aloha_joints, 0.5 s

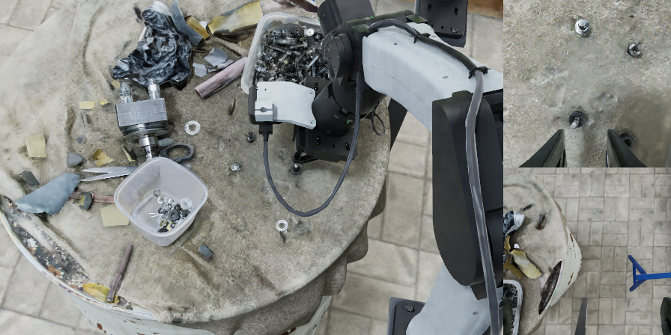R joints -13 77 99 -83 -7 -11, 278 -354 322, 49 0 -87, -1 -100 -1, 98. L joints -66 101 64 -48 -20 -75, 181 39 59, 35 6 -94, 17 -99 0, 28. Camera 177 428 792, 8 -43 -90, -98 -18 0
[-1.156, 1.756, 1.109, -0.835, -0.350, -1.314, 0.29, -0.228, 1.336, 1.725, -1.451, -0.118, -0.188, 1.00]

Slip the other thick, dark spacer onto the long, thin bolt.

[-1.027, 1.981, 1.482, -1.106, 0.049, -1.202, 0.23, -0.228, 1.336, 1.725, -1.451, -0.118, -0.188, 1.00]
